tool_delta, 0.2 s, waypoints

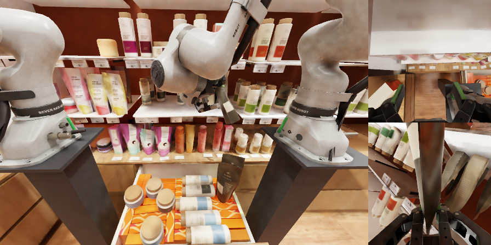R 161 122 599, 68 22 70, -69 51 52, 23. L -700 -105 547, 0 87 49, 100 -2 4, 91. Camera 851, 1 46 89, 100 -1 0

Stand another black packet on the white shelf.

R487494549495503507477 L500500500500500500501
